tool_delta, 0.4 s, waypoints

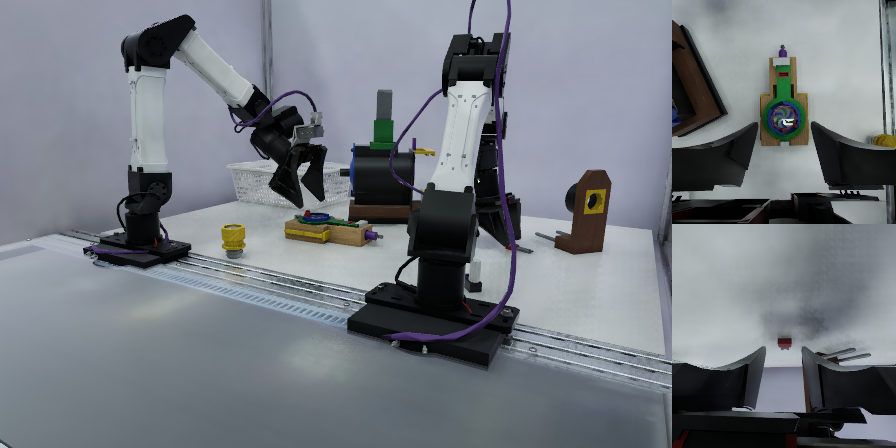R 356 259 960, 15 98 -12, 65 0 76, 57. L -56 193 1060, 71 57 -41, -50 0 -87, 85. Camera 284, 0 23 97, 100 0 0

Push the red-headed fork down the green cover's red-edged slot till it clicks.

R500500513499501500501 L500500500500500500501
